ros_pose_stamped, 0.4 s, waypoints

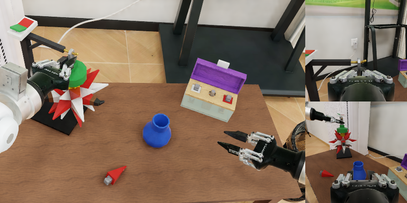R 385 -150 456, 62 70 -35, 75 -66 0, 36. L 580 223 535, 84 -47 -27, -49 -87 0, 7. Camera 3 199 1130, 58 -21 -79, -13 -98 16
right_pose: {position: {x: 0.3846, y: -0.1499, z: 0.4556}, orientation: {x: -0.747, y: -0.339, z: -0.521, w: 0.236}}
right_gripper: {position: 0.0362}
left_pose: {position: {x: 0.5797, y: 0.2230, z: 0.5346}, orientation: {x: 0.770, y: -0.201, z: 0.586, w: 0.153}}
left_gripper: {position: 0.0070}

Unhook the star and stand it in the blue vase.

right_gripper: {position: 0.0360}
left_pose: {position: {x: 0.5350, y: 0.0943, z: 0.6074}, orientation: {x: 0.754, y: -0.254, z: 0.575, w: 0.192}}
left_gripper: {position: 0.0000}
